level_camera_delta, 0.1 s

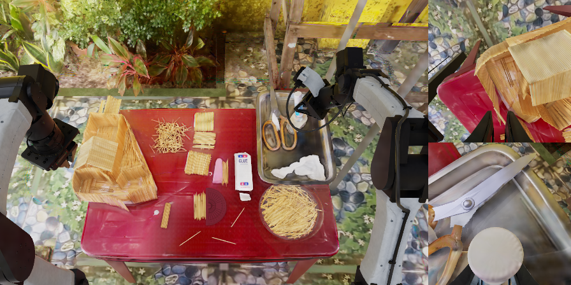R 247 790 566, -49 81 32, 57 3 82, 22. L -331 674 332, -3 100 0, 44 1 90, 12. Camera 856, 0 87 49, 100 0 0

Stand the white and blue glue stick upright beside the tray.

R500500500500500500494 L500500500500500500499
